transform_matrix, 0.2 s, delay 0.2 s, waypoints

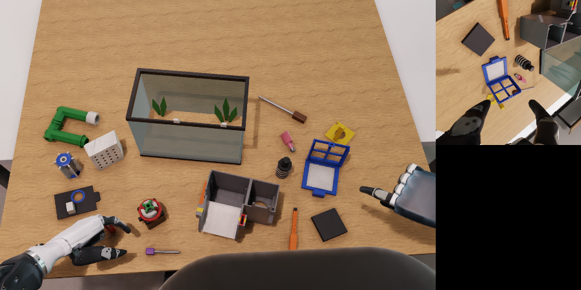R 340 -254 207, 49 34 -80, 29 80 52, 45, tips 11 88 175, 12 148 182, -3 97 122, -22 100 124, -41 101 123. L 311 206 86, -11 -72 -69, 99 -11 -4, 32, tips -10 94 175, -10 144 186, 4 98 123, 23 100 124, 41 103 123. Camera 109 34 886, 45 -2 -89, -5 -100 0
right matrix: -0.822 0.292 0.488 0.340 0.489 0.801 0.345 -0.254 -0.291 0.522 -0.802 0.207; gripper: 0.045; thumb: 0.011 0.088 0.175; index: 0.012 0.148 0.182; middle: -0.003 0.097 0.122; ring: -0.022 0.100 0.124; little: -0.041 0.101 0.123
left matrix: 0.046 0.993 -0.108 0.311 0.688 -0.109 -0.717 0.206 -0.724 -0.041 -0.688 0.086; gripper: 0.032; thumb: -0.010 0.094 0.175; index: -0.010 0.144 0.186; middle: 0.004 0.098 0.123; ring: 0.023 0.100 0.124; little: 0.041 0.103 0.123

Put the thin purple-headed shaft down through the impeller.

right matrix: -0.823 0.291 0.488 0.339 0.488 0.802 0.345 -0.253 -0.291 0.522 -0.802 0.207; gripper: 0.050; thumb: 0.011 0.089 0.175; index: 0.012 0.147 0.182
left matrix: 0.054 0.998 -0.041 0.304 0.787 -0.068 -0.613 0.194 -0.614 0.001 -0.789 0.054; gripper: 0.029
